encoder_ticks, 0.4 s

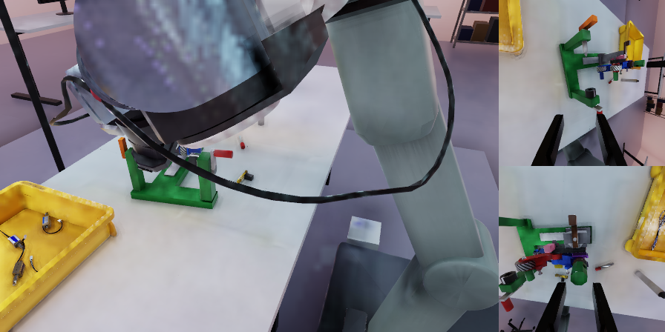R joints -103 -55 83 -94 90 -72 148, 394 -103 217, 2 4 -100, 13 -99 -4, 34. L joints -4 89 -10 -128 93 36 56, 285 215 208, 25 -56 -79, 1 -81 58, 43. Camera -87 676 538, 33 -77 -54, -92 -39 -1
882,1423,2992,973,3068,1224,3732,34,2000,3065,1939,587,3108,2458,2681,43

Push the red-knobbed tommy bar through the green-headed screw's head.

828,1362,3043,889,3032,1216,3577,34,2000,3065,1939,587,3108,2458,2681,44
